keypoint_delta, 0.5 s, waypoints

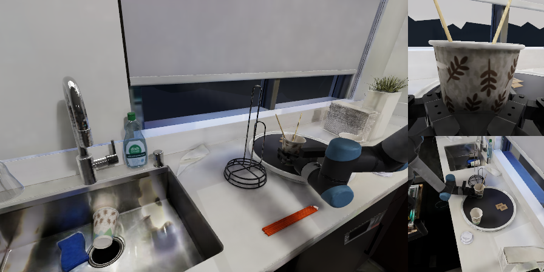R 369 380 734, -12 0 99, 99 -1 12, 67. Camera 457, 1 41 91, 100 -3 0

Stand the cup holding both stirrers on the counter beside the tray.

R504431487505500501496500500
